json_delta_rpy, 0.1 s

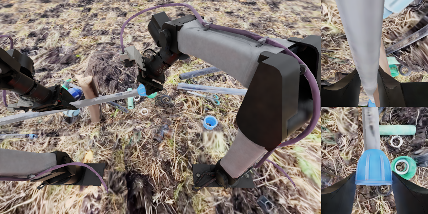R 297 7 408, -11 66 -74, 99 16 0, 52. L 238 297 363, 4 -20 -98, 99 17 0, 23. Camera -13 -53 818, 48 1 -88, 1 -100 -1

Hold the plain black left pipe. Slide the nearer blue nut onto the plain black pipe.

{"right": {"position": {"x": -0.2, "y": 0.4, "z": -0.8}, "rotation": {"roll": 1.4, "pitch": 0.4, "yaw": 0.0}, "grip": 0.42}, "left": {"position": {"x": 0.0, "y": 0.0, "z": 0.3}, "grip": 0.13}}
